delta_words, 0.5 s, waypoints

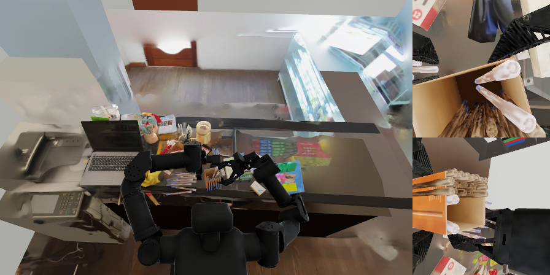R 76 1121 503, -83 52 -20, -22 2 97, 72. L -14 1169 534, 10 99 -2, -2 -2 -100, 19. Camera 1206, 1 82 57, 100 -2 0

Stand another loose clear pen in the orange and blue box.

R right 0 close 8 L right 1 down 22 tipaway 0 close 1
